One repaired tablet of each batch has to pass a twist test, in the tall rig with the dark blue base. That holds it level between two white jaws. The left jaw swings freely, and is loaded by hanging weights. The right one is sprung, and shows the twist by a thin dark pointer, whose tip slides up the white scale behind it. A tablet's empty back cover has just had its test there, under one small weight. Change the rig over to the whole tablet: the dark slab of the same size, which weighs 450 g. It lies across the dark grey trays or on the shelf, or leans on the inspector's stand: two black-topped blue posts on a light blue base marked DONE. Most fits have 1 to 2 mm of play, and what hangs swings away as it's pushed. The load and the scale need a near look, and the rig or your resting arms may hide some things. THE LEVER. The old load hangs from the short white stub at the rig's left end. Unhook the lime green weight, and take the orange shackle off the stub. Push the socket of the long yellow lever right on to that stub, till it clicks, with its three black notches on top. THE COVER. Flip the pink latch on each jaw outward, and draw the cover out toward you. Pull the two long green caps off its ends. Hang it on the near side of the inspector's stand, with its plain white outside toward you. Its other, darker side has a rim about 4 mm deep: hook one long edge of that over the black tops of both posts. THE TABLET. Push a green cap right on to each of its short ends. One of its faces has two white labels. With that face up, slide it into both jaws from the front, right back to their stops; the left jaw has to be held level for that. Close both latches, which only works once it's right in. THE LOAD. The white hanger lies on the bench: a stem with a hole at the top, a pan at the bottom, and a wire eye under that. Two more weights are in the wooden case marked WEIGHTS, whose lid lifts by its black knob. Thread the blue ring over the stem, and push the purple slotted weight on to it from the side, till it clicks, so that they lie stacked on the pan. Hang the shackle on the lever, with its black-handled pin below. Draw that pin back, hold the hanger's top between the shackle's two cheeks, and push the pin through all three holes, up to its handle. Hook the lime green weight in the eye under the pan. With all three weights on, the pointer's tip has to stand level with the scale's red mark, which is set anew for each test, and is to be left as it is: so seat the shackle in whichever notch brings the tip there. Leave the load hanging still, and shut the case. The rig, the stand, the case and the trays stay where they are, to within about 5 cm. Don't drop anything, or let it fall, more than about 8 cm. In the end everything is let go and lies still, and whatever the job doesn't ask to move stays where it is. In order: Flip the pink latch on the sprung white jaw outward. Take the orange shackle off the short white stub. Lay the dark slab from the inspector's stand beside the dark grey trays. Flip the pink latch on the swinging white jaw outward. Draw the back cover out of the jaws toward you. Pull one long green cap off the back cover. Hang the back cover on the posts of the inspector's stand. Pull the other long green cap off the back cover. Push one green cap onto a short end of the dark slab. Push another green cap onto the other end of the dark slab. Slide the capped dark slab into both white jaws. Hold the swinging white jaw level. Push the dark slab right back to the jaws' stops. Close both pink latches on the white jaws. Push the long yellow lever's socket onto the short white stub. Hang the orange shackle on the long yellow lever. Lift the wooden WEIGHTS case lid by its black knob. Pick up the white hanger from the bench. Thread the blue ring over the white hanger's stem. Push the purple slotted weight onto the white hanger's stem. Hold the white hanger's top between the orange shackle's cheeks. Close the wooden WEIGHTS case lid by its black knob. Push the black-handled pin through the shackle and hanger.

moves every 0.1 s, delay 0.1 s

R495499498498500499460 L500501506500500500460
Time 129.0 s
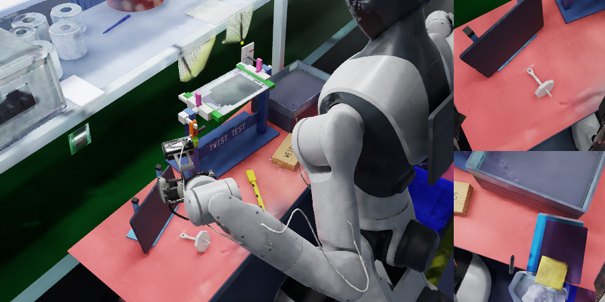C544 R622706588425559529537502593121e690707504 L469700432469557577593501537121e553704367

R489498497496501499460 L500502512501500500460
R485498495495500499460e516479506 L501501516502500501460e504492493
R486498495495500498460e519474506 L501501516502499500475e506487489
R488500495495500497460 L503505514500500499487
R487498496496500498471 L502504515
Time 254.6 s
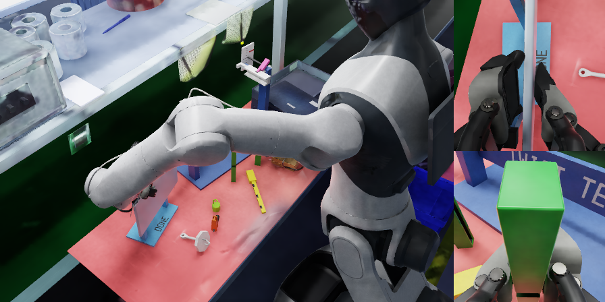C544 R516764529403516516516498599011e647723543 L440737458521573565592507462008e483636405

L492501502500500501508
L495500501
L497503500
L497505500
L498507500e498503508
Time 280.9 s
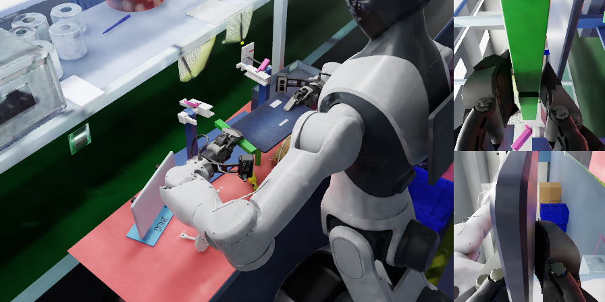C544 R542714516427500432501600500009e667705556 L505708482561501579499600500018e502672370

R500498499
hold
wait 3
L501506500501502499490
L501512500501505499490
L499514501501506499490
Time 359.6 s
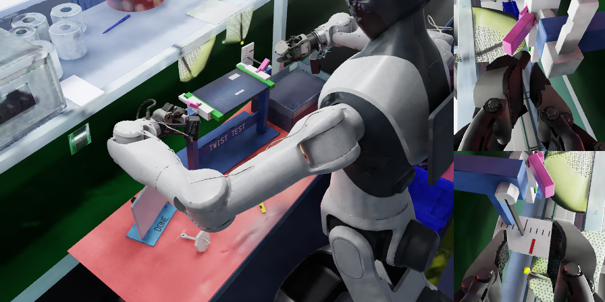C544 R541704580408527470475404492029e671688565 L462704506547527584487596477000e486675394

R492499492500499501485 L506500505
R492500492 L505501504
R492500491 L506501504
R492500491 L507501505
R493500493 L505501504
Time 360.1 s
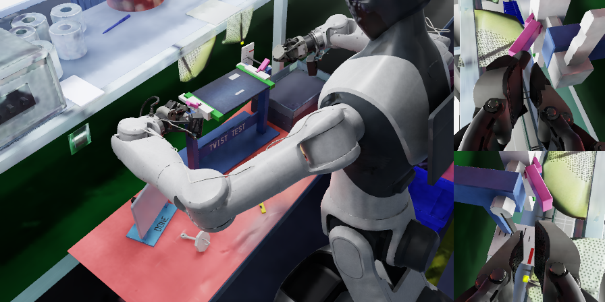C544 R538704577408526470475404492008e669690565 L465703508547526584487596477000e486675394

R493499494500500500492 L505501503
R493498493500500500492 L506501504
R492498491 L506500505
R492498492 L506500505
R492498491 L506500505
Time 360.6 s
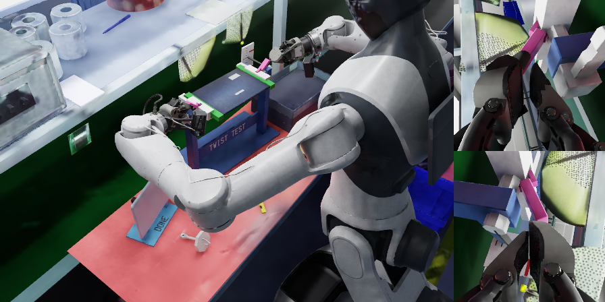C544 R535704574408527470475404492000e667692565 L467702510547527584487596477000e486675394

R492498492 L507498506
R493499492 L507498505
R493499490 L507497505
R493495492 L507497505
R492493491 L507496506
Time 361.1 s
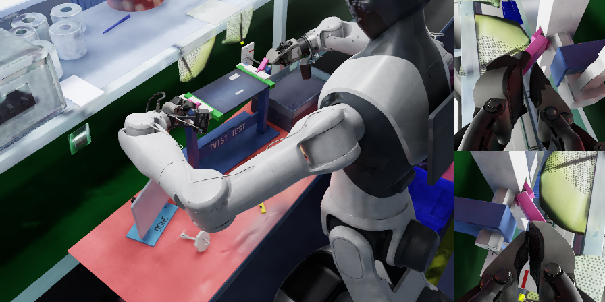C544 R532704571409527470474404492000e664694565 L469702512546527584487596476000e486675394

R492493491 L507496506
R493493491 L507496506
R494494492 L507496505
R494495492 L507496505
R495495493 L506496505
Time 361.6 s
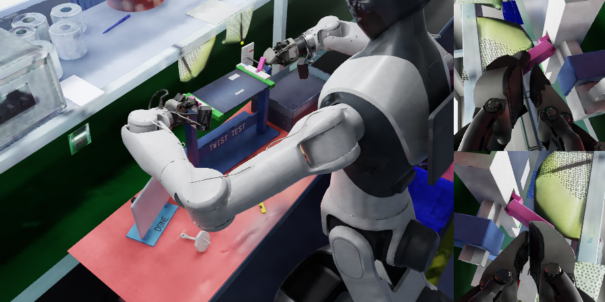C544 R529702569408527470474404492000e662695566 L470701513546527584487596476000e486675394

R495496493 L506497505
R495497493 L506497505
R495498493 L506497505
R496498494 L506498504
R496498494 L506498504
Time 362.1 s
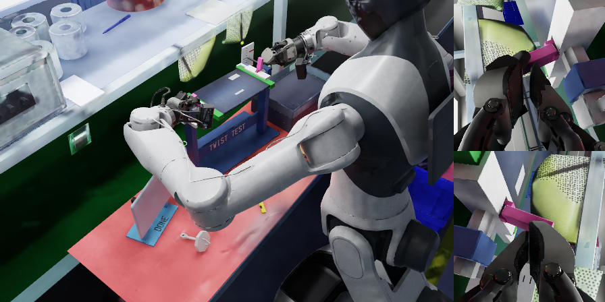C544 R527701567408527470474404492000e661696566 L472700515546527584487596476000e486675395

R496499494 L506498504
R496499494 L506498505
R496499494 L506499505
R496499494 L506499504
R496499494 L506499504
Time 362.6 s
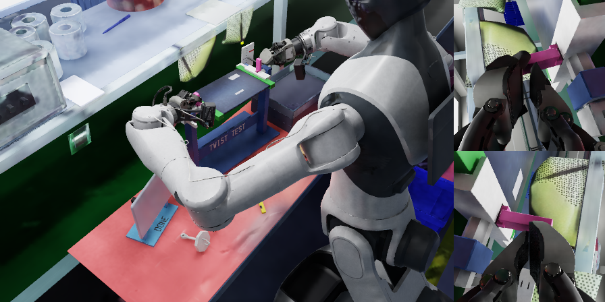C544 R526701566408527470474404492000e660697566 L473700516546527584487596476000e486675395

R495499492 L506499504
R495499491 L507499504
R500500500500500500500 L500500500500500500500
R500500500
hold
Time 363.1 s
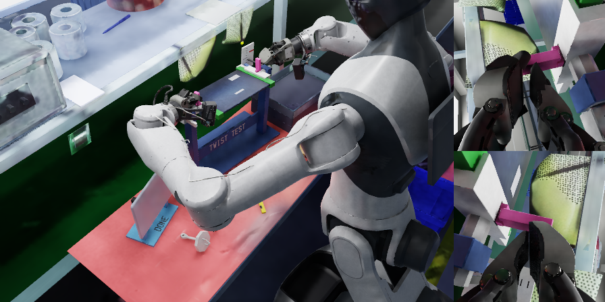C544 R525701567408528471474404492000e659697566 L473700517546527585487596476000e486676395

hold
hold
hold
R499499497 L502500502
R498499496 L504500503
R497498495 L506500504
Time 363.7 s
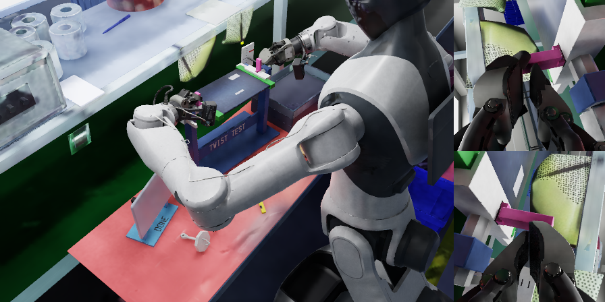C544 R525701567408528472474404492000e659697566 L473700517546527585487596476000e486676395

R497498493 L508500504
R497498492 L510499504501502499500
R497498490 L511499504501503499500
R497498489 L513499505501503499500
R497498489499497502500 L513499505501503499500
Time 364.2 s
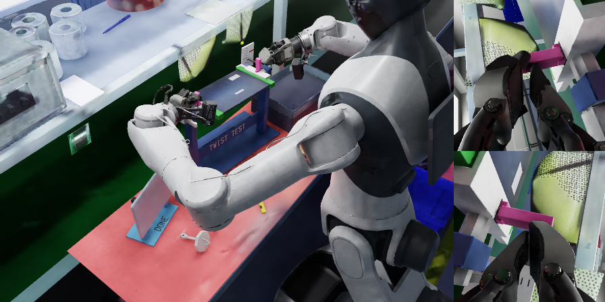C544 R525701567408528473473404492000e659697566 L473700517544527585487596476000e486675395

R500500500500500500500 L500500500500500500500
hold
hold
hold
hold
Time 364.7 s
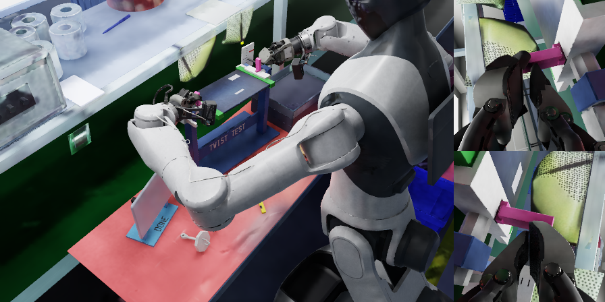C544 R525701567408528473473404492000e659697566 L473700517544527585487596476000e486675395

R505498502 L498499496
R510497504500499501500 L494499492
R513497507500498501500 L490498489500501500500
R514498509 L489498488
R513498510 L489497489
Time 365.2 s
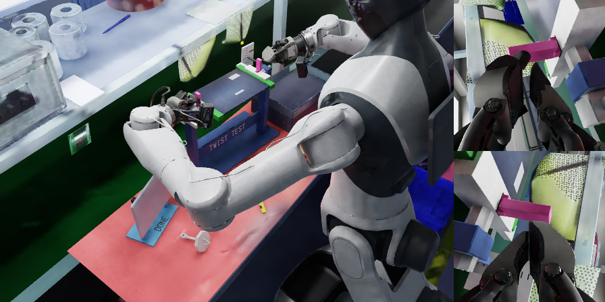C544 R528700568408527471474404492000e661695566 L472699514546527585487596476000e486675395

R513498509500499500500 L489497489501500500500
R513498508 L489497489
R510498508 L491498492
R507499499500500498514 L494500490500500500514
R504500490499499496510 L496501487500501499509
